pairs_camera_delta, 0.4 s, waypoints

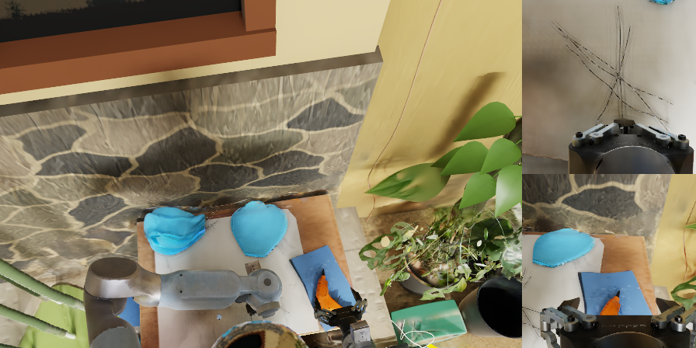R 206 338 1262, -17 -42 89, 98 -20 9, 103. L 5 417 1330, 1 47 88, 96 -25 12, 1. Camera 1384, -1 -47 -88

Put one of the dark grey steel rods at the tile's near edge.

L: position x=+2 y=-14 z=-22 rotation rx=+0.4 ry=+0.4 rz=-0.2 grip=-1
